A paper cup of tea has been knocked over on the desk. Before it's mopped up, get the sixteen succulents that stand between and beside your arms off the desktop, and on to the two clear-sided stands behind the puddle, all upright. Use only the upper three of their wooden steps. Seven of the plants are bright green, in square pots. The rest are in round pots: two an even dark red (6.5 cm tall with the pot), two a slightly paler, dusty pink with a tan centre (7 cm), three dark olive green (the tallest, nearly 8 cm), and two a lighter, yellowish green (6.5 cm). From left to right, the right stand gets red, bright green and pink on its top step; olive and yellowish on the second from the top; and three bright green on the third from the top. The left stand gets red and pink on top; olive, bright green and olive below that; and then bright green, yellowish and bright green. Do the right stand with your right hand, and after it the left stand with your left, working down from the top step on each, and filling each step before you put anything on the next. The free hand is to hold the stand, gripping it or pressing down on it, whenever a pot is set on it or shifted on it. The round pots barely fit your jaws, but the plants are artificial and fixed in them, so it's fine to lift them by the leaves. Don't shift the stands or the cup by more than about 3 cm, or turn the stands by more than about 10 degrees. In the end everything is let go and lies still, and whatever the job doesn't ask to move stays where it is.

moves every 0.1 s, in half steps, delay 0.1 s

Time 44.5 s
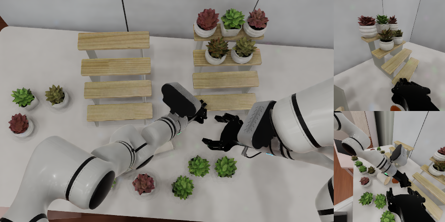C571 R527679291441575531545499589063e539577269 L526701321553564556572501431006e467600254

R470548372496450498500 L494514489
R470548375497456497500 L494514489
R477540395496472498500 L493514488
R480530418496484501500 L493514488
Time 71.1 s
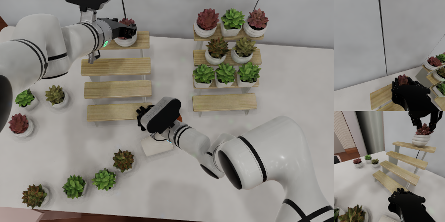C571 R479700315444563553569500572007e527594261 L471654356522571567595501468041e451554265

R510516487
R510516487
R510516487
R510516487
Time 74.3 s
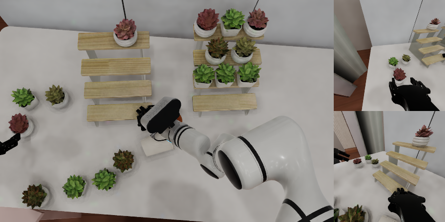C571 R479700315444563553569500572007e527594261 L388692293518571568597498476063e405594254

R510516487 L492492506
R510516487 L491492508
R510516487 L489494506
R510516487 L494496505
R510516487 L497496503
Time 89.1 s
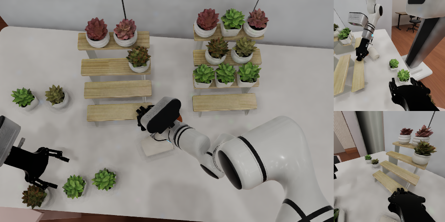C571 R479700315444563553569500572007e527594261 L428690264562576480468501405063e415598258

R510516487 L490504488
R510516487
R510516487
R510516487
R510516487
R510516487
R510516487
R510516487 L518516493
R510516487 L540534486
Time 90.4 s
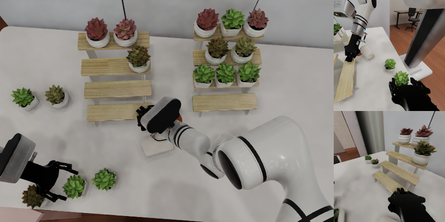C571 R479700315444563553569500572007e527594261 L436699259561576479468500405063e421602258

R510516487 L513508497502502499460
R510516487 L507502499502502499460
R510516487 L504500502500500500460
R510516487 L504500502500500500460
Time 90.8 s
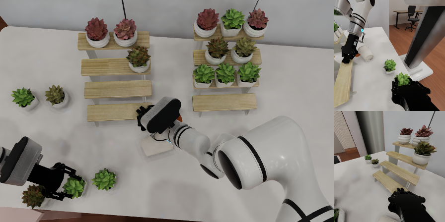C571 R479700315444563553569500572007e527594261 L437700258561577479467500406043e423603258

R510516487 L504500499499500498460
R510516487 L504500499499500498460
R510516487
R510516487
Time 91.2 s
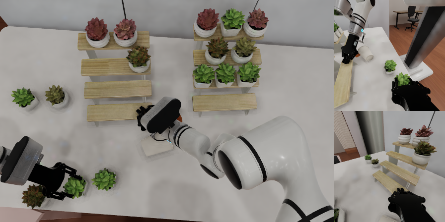C571 R479700315444563553569500572007e527594261 L437700258561576479467500406043e423603258

R510516487
R510516487
R510516487 L501474504
R510516487 L503450510
R510516487 L508426545501482502490
R510516487 L514414574501466502490
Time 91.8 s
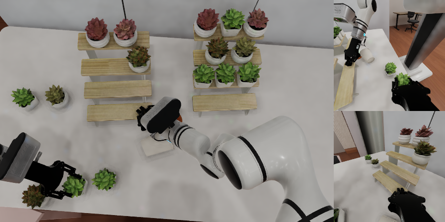C571 R479700315444563553569500572007e527594261 L438691261562576481472499404043e426598262

R510516487 L520422594503452500490
R510516487 L520438597503444500490
R510516487 L518450589503440500490
R510516487 L518458586504440502490e547462513
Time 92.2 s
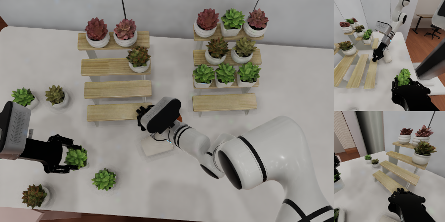C571 R479700315444563553569500572007e527594261 L442679277565576503506499400043e432588266

R510516487 L518462579501440502490e557464510
R510516487 L525464572501442502490
R510516487 L525468572501442502490
R510516487 L524468574501442502490
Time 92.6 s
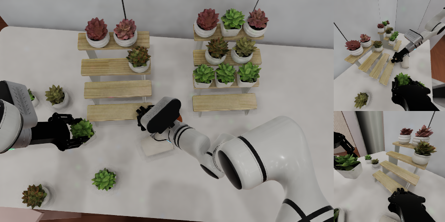C571 R479700315444563553569500572007e527594261 L447671295555576534554499416043e445578267

R510516487 L522470575503442503490
R510516487 L526470577503444503490
R510516487 L529472583503444503490
R510516487 L528472588503442503490
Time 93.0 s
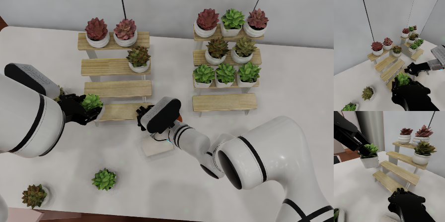C571 R479700315444563553569500572007e527594261 L452666311534577554586498448043e462568263

R510516487 L534474602503448503490e597468442
R510516487 L538478616504452505490e575476447
R510516487 L539490602504474505490
R510516487 L528496585504492505490
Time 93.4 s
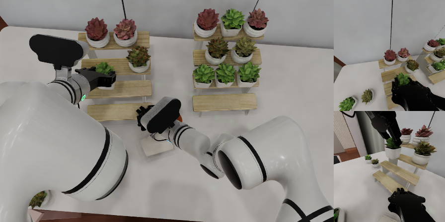C571 R479700315444563553569500572007e527594261 L459663329515577563598499478043e476562255

R510516487 L510510556
R510516487 L506516539
R510516487 L501520520
R510516487 L499518511
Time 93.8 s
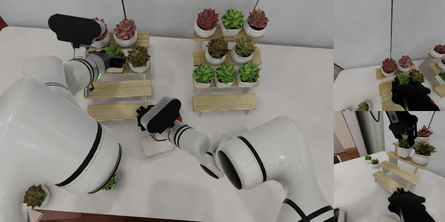C571 R479700315444563553569500572007e527594261 L462665341512576564598500481043e474564257

R510516487 L497512503
R510516487 L497504500
R510516487
R510516487
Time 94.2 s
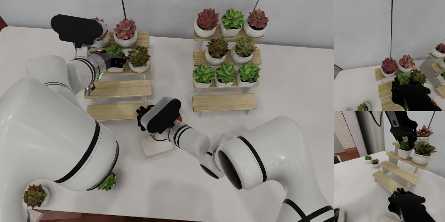C571 R479700315444563553569500572007e527594261 L462666341512576564598500481043e473565258

R510516487
R510516487
R510516487
R510516487
R510516487 L500500500500500500517
R510516487 L500500500500500500517
R510516487 L497490490500500500515
R510516487 L495482478
R510516487 L487474459
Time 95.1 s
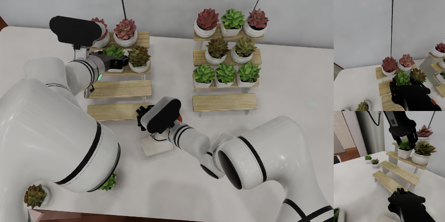C571 R479700315444563553569500572007e527594261 L461666340512576563598500481059e474564257

R510516487 L479474442500504500500
R510516487 L457496419502512499505
R510516487 L440516402503518497505
R510516487 L425538389500520497500
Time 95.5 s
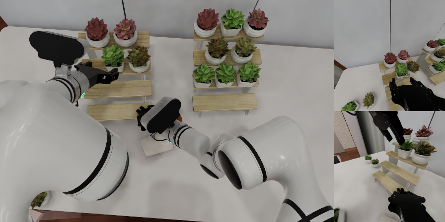C571 R479700315444563553569500572007e527594261 L453663323517575564596502472063e472566257

R510516487 L425542389500524497500
R510516487 L421546387499526496500
R510516487 L419546385499528496500
R510516487 L421544384499528493500
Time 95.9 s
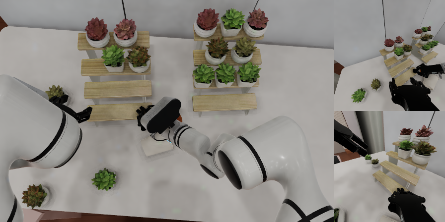C571 R479700315444563553569500572007e527594261 L440670304530574560588503453063e457580264

R510516487 L422542383499528493500
R510516487 L420542382499528496500
R510516487 L422540383499526496500
R510516487 L424540381499524496500
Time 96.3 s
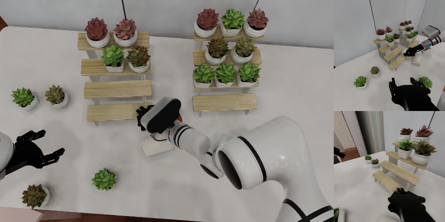C571 R479700315444563553569500572007e527594261 L424678281545572552574502433063e429598261

R510516487 L424542381499522496500
R510516487 L424542384499518496500
R510516487 L424540384500516497500
R510516487 L436534402500510500500
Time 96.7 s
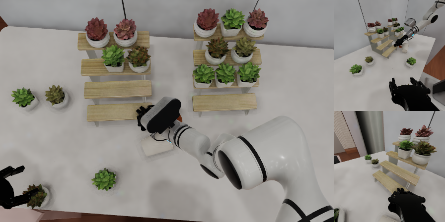C571 R479700315444563553569500572007e527594261 L408687256557570544560501420063e405609244

R510516487 L448528421
R510516487 L473514460
R510516487 L489504486
R510516487
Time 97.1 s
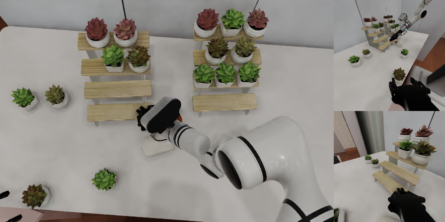C571 R479700315444563553569500572007e527594261 L402691246557571542560500420063e397612233

R510516487
R510516487
R510516487
R510516487
R510516487
R510516487 L517516512500502500500
R510516487 L536532525
R510516487 L547538529
R510516487 L544536526
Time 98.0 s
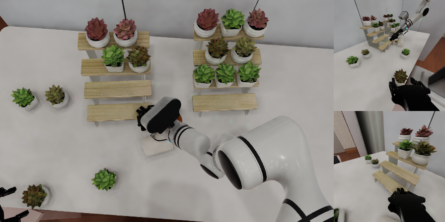C571 R479700315444563553569500572007e527594261 L407696250557571542559501420063e400613235

R510516487 L531528519
R510516487 L523520512
R510516487 L512510506499502498460
R510516487 L507502502499502498460
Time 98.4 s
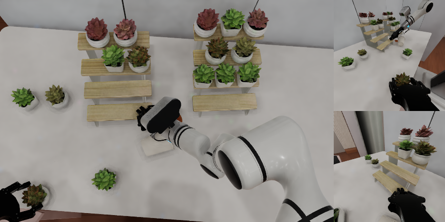C571 R479700315444563553569500572007e527594261 L411700253557570542559500419051e404615237

R510516487 L502500499500500500460
R510516487 L500500497498500501460
R510516487 L502500499500500500460
R510516487 L503500500500502500460
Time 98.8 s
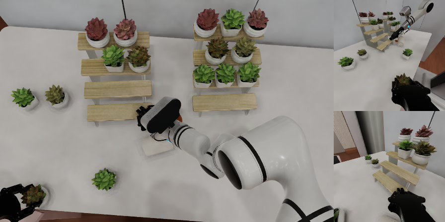C571 R479700315444563553569500572007e527594261 L411700253557570542559500419043e404615238

R510516487
R510516487
R510516487
R510516487
R510516487 L502474506
R510516487 L504446512
R510516487 L516420551502492499490
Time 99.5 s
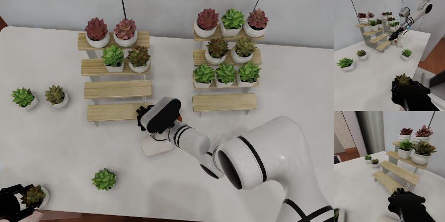C571 R479700315444563553569500572007e527594261 L412696253557571541559500419043e406613241

R510516487 L526410582502484499490
R510516487 L538414611503478500490
R510516487 L543426620501474502490
R510516487 L550436627503468500490
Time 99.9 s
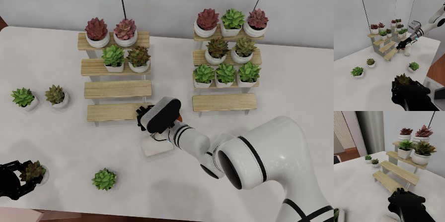C571 R479700315444563553569500572007e527594261 L417680270551571548570499428043e416603255

R510516487 L550442627503464500490e595408562
R510516487 L550446627504464502490e608404547
R510516487 L545446631504462502490
R510516487 L552454630503462503490
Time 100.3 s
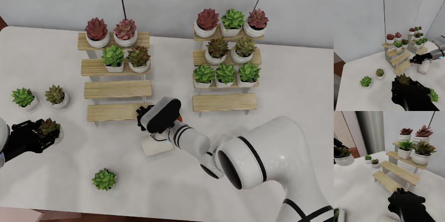C571 R479700315444563553569500572007e527594261 L428668298533571562589498455043e440583266

R510516487 L554458629503464503490
R510516487 L558466631504470505490
R510516487 L557474634504476505490e603456462
R510516487 L552486615504486502490
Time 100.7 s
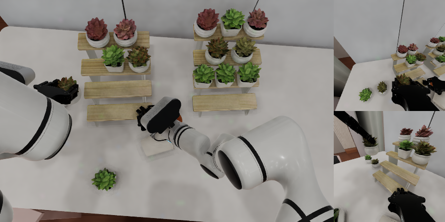C571 R479700315444563553569500572007e527594261 L436663321517571568597499477043e460570265

R510516487 L546498594
R510516487 L528512563
R510516487 L517516543
R510516487 L505524519
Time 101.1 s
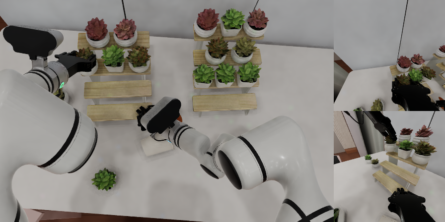C571 R479700315444563553569500572007e527594261 L444663339514570570598500480043e467569262

R510516487 L503522510
R510516487 L501512504
R510516487
R510516487
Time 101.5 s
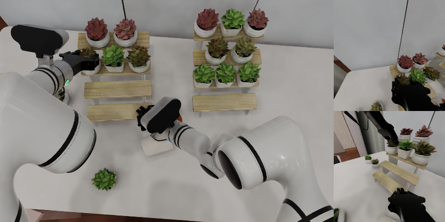C571 R479700315444563553569500572007e527594261 L445666341514570570598500480043e466571262

R510516487
R510516487
R510516487
R510516487
R510516487
R510516487 L500502500500498500517
R510516487 L500500500500498500517
R510516487 L498492488498500501515
R510516487 L496480480
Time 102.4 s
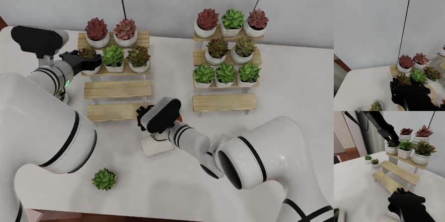C571 R479700315444563553569500572007e527594261 L445666340513571570598500481057e466571262

R510516487 L494474458500502500500
R510516487 L493472441503504500500
R510516487 L496496413502514499500
R510516487 L501522391502526499500
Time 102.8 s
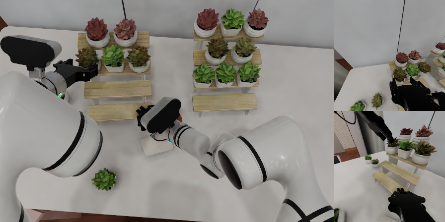C571 R479700315444563553569500572007e527594261 L444663330516570569597500477059e467570261

R510516487 L500548373499534498505
R510516487 L499554372497540500505
R510516487 L502560369496546498500
R510516487 L505562367496548498500
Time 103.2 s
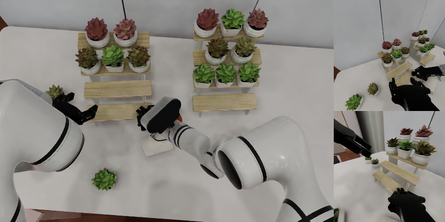C571 R479700315444563553569500572007e527594261 L445670305535570562586502449063e458583264

R510516487 L505562367496546498500
R510516487 L508560367496544498500
R510516487 L508558367496538498500
R510516487 L508558370497532497500e442560470
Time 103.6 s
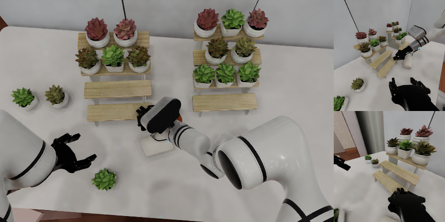C571 R479700315444563553569500572007e527594261 L447683276556571544560502420063e443603260

R510516487 L507548394497520497500e448538478
R510516487 L497534423497508500500
R510516487 L497516464
R510516487 L500506487
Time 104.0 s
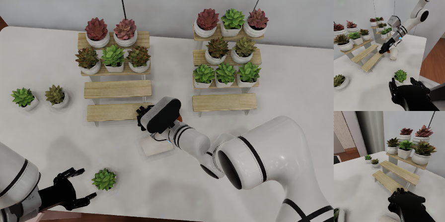C571 R479700315444563553569500572007e527594261 L448691260560570537552501415063e437610256

R510516487
R510516487
R510516487
R510516487
R510516487
R510516487
R510516487 L519516513
R510516487 L536532522
R510516487 L543536524
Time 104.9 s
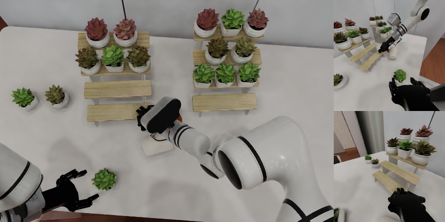C571 R479700315444563553569500572007e527594261 L450693260560570537552500415063e438611256

R510516487 L538534521e512484511
R510516487 L528526516e497482513
R510516487 L510516515
R510516487 L505506509500500500460
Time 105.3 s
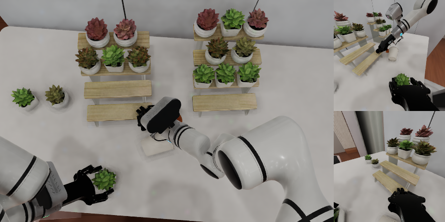C571 R479700315444563553569500572007e527594261 L457699264561570537552500414063e441609257

R510516487 L503500503500500500460
R510516487 L500498500500500500460e486488509
R510516487 L500500500500500500460e486488509
R510516487 L494500502498500501460
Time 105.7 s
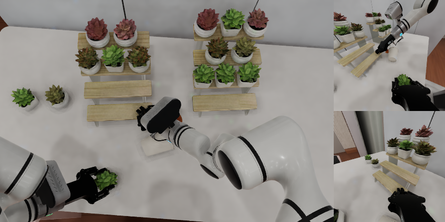C571 R479700315444563553569500572007e527594261 L458700264561570537551500414043e440608257

R510516487 L497500503498500501460
R510516487 L500500500
R510516487
R510516487
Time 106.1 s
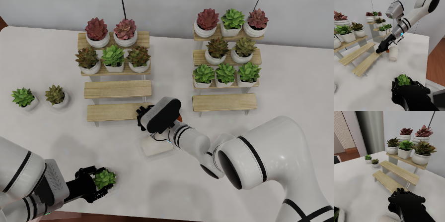C571 R479700315444563553569500572007e527594261 L458700265561571537551500414043e440607258

R510516487
R510516487
R510516487
R510516487 L502472506
R510516487 L503442510
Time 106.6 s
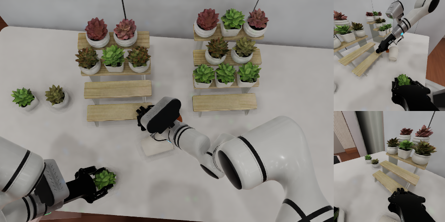C571 R479700315444563553569500572007e527594261 L457699264560571536552500414043e440606259

R510516487 L509418552502494499490
R510516487 L514410584502488499490
R510516487 L521414614504482499490
R510516487 L523426626504478499490
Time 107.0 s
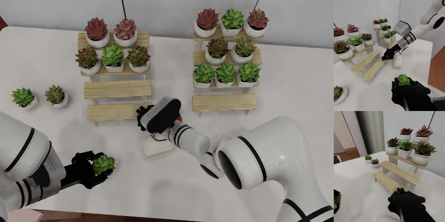C571 R479700315444563553569500572007e527594261 L459684275558571539558498418043e446593264

R510516487 L526438636507476502490
R510516487 L530444638505474503490
R510516487 L543462638504478502490
R510516487 L554476639506482501490
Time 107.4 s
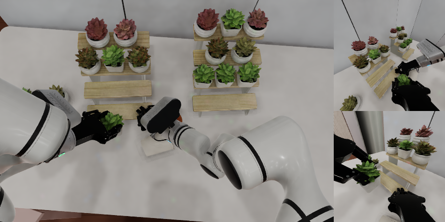C571 R479700315444563553569500572007e527594261 L465673302549571550573498432043e458576265

R510516487 L554496616504490502490
R510516487 L550510593503496503490e528510487
R510516487 L534522560e513524494
R510516487 L525526537
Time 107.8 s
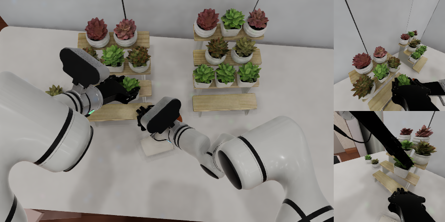C571 R479700315444563553569500572007e527594261 L475673324544570555578500438043e465572263

R510516487 L508528516
R510516487 L505524506
R510516487 L501514502
R510516487 L501504502
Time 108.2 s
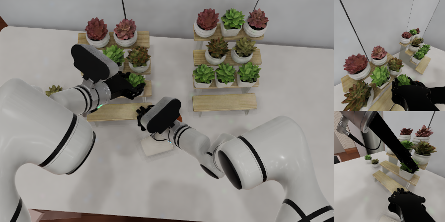C571 R479700315444563553569500572007e527594261 L477677328544571555578500437043e465576263

R510516487
R510516487
R510516487
R510516487
R510516487
R510516487
R510516487 L500500500500500500519
R510516487 L500500500500500500519
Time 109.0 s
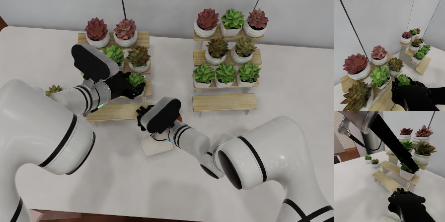C571 R479700315444563553569500572007e527594261 L477678328544570555578500437044e465576263

R510516487 L494492492500500500517
R510516487 L487482484
R510516487 L468472477
R510516487 L455466470
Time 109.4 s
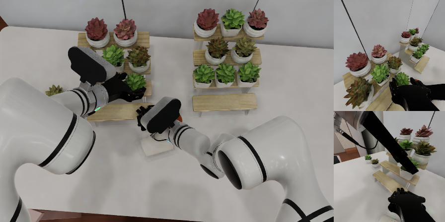C571 R479700315444563553569500572007e527594261 L475676325544571555578500437062e464575263

R510516487 L420488472502492499500
R510516487 L394510478502488499500
R510516487 L368532484499482498500
R510516487 L366538488499480498500
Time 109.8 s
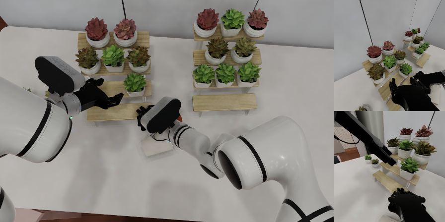C571 R479700315444563553569500572007e527594261 L454676320541570558582500442062e453578266

R510516487 L364540492500478500500
R510516487 L364542492500478500500
R510516487 L366542493500480500500
R510516487 L366542491500482500500e415558479
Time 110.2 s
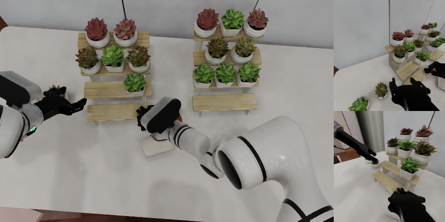C571 R479700315444563553569500572007e527594261 L427685319533570563589500454062e436587266

R510516487 L389536490500488500500e430552474
R510516487 L418530492499492498500
R510516487 L456514497
R510516487 L480502498
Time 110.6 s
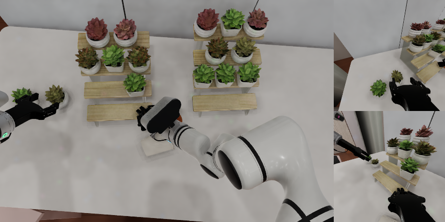C571 R479700315444563553569500572007e527594261 L410691317529571565592500460062e425595263

R510516487
R510516487 L498496501
R510516487 L498496501
R510516487 L498496501
R510516487
R510516487
